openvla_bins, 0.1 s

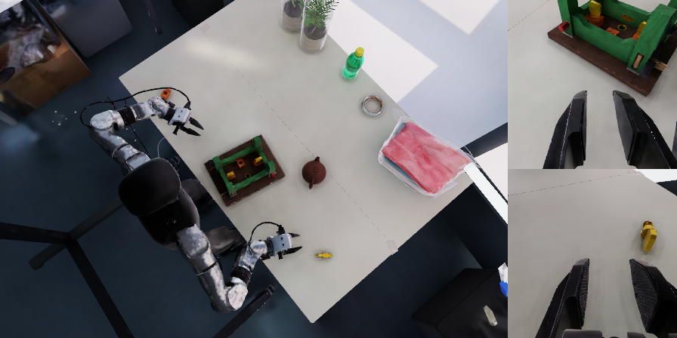R 150 249 1185, 91 -7 41, 21 93 -31, 35. L -195 -135 1233, 81 45 38, -38 89 -23, 23. Camera 1257, -1 -26 -97

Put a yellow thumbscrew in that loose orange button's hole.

134 134 129 133 134 141 111 128 128 128 128 128 128 72
